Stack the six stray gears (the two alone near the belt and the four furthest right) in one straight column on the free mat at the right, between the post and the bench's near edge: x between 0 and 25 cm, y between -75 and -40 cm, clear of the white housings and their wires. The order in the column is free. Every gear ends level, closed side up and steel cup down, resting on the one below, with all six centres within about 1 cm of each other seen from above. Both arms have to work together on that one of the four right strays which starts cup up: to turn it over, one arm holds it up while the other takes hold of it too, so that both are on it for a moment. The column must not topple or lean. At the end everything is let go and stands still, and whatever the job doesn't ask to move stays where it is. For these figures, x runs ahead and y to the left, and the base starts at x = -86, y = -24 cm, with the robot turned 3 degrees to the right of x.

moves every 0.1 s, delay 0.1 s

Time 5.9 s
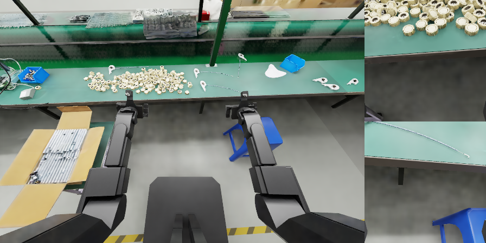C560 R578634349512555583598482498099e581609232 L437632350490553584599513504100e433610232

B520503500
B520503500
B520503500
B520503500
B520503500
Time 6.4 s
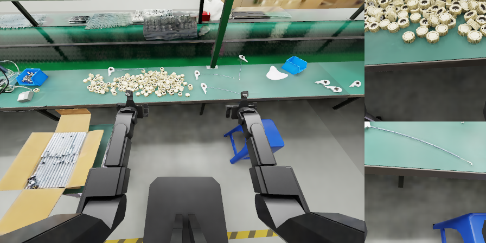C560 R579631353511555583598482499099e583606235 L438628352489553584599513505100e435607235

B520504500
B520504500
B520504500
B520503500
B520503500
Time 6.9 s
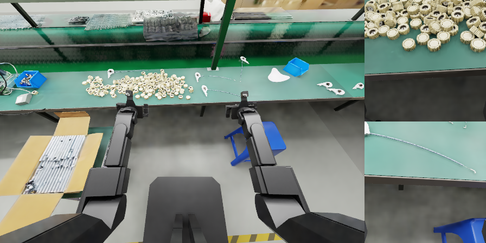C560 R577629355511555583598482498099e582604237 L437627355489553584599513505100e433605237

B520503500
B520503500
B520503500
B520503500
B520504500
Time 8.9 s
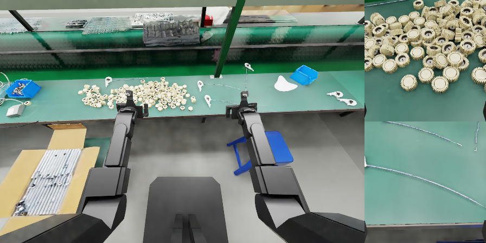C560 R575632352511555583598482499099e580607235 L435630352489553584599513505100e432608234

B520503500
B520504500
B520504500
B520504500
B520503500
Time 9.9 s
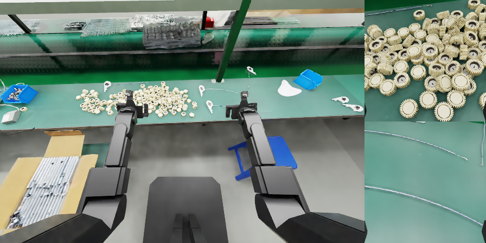C561 R575632350512555583598482498099e579607233 L435630350489553584599513504100e431608232

B520504500
B520503500
B520503500
B520503500
B520503500
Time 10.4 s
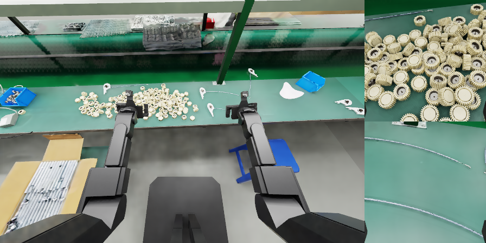C560 R575630354510555583598482500099e581605236 L435627351488553584599513506100e433606233

B520503500
B520503500
B520503500
B520504500
B520504500
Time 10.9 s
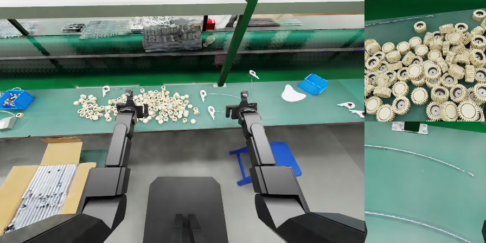C561 R581631349511555583598482499099e585606232 L440628349489553584599513505100e437607232

B520504500
B520503500
B520503500
B520503500
B520503500
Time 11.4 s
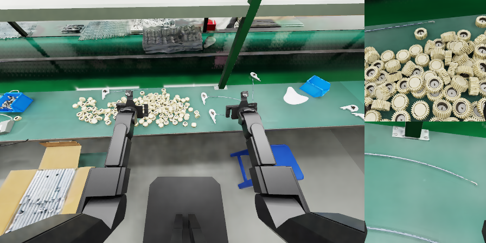C560 R577630351511555583598482499099e582605234 L437627350488553584599513506100e434605232

B520504500
B520504500
B520504500
B520503500
B520503500
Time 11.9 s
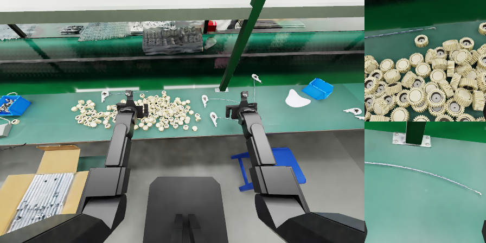C560 R577635350512555583598482498099e581610233 L436633350489553584599513505100e432611232

B520503500
B520503500
B520503500
B520503500
B520504500
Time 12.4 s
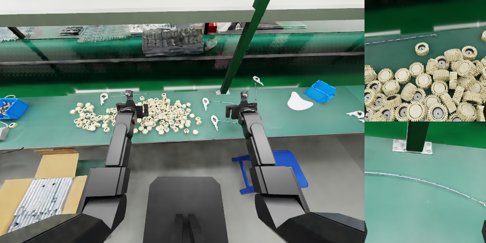C560 R577631353512555583598482498099e581606235 L436629353489553584599513505100e432607235

B520504500
B520504500
B520503500
B520503500
B520503500
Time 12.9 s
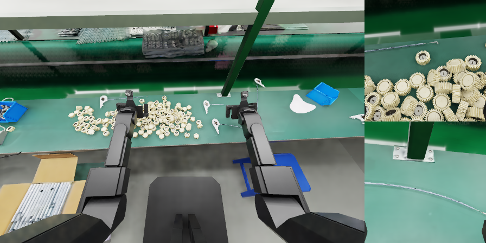C561 R582634351513555583598482497099e584609234 L441632353490553584599513503100e436610235

B520503500
B520503500
B520504500
B520504500
B520504500
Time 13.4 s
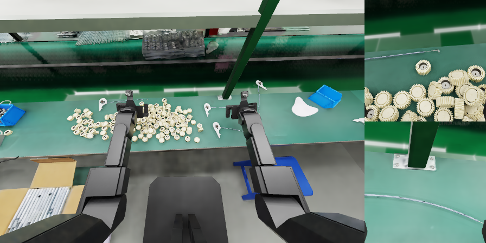C560 R576632352511555583598482499099e580607235 L435629352489553584599513505100e432608234

B520503500
B520503500
B520503500
B520503500
B520503500
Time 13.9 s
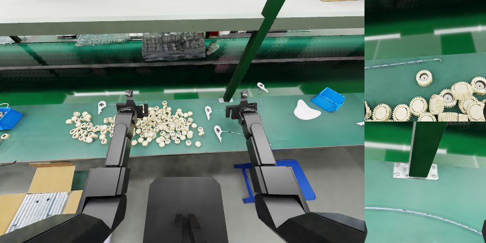C559 R581628351511555583598482499099e586603234 L441626351489553584599513505100e437604233

B520503500
B515503500
B510502500
B505502500
hold
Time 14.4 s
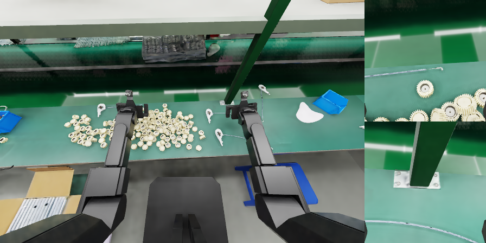C560 R577634351511555583598482499099e582609233 L437632350489553584599513505100e433610232

hold
hold
R496499496499500500500 L499501500498500500500
R493498491498500501500 L498502501496501499500
R484496482496499501460 L497504505493501498460
R475494473495498502460 L494505508490501498460
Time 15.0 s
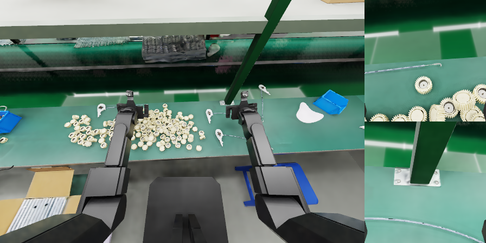C560 R576634348511558580598482499084e581610232 L437634349491559580599512503085e433610234

R477495479498498502466 L493501510494501499465
R477493481498498502487 L492502509493501500486
R477493476495498502500 L493508506489501498500
R470492471495498502500 L492507510489501498500
R469492470495498503500 L491505510489501499500
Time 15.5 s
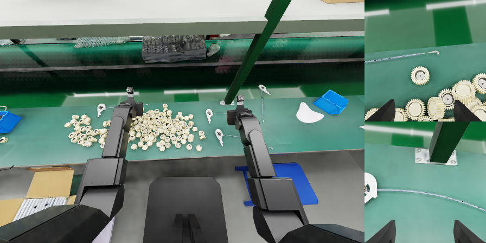C560 R566633336508566575599484503049e577611224 L436637352495571570600509498050e430608241

R469491472496498503500 L491507509489501498500
R472490472496498503500 L491508508489502498500
R471491471495498503500 L491508508489501498500
R471491471495498503500 L490508509489501498500
R471491471496498503500 L492509509489501498500
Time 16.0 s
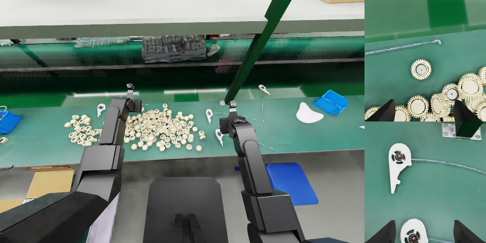C560 R553631322503574567599489507049e571612215 L434641355501584555600504493050e427604250

R472491471496498503500 L492511509491500499500
R472492470495498503500 L494513508493501499500
R472491471495498503500 L496515506493501499500
R472491471495498503500e493498487 L496514506494500500500
R473491471495499503500e496498488 L497512506497500500500
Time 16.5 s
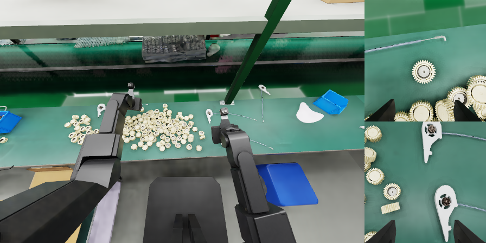C560 R541628308499581559599494510049e565612208 L432647358502589545600501493050e426601258

R475492474495497502500 L499512505
R484494482497498502500 L499509502
R486494486498500502500 L500505502
R486495485498500501500 L501502504
R484495484498499502500e500498494 L501501504
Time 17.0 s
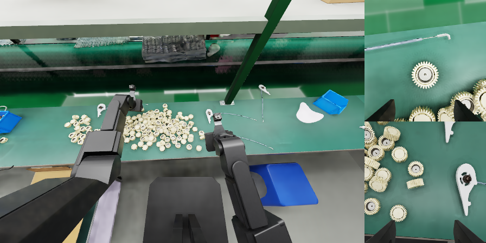C560 R533626299496584553599496513049e563611204 L431651359503590544600500493050e426600260

R488496486498499502500e505499497 L501501503
R490496490 L501501503
R496498491498499500500 L501501503
R496498491 L501500503
R495496493 L502499502
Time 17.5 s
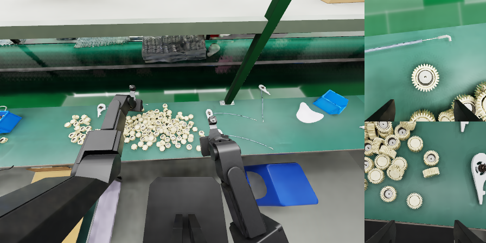C560 R528625295494586550599499514049e562611203 L431652360503590544600500493050e426600261

R495497492499500501500e504499498 L501499502
R494498491e505499499 L501498502
R495497495 L500499502
R500498497
R502499498
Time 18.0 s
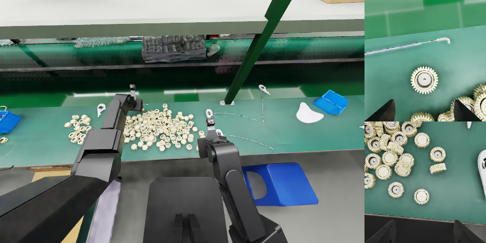C560 R526625293493587549599500514049e562611203 L432651360503590544600500493050e426600261

R502499497
R501500497
hold
hold
hold
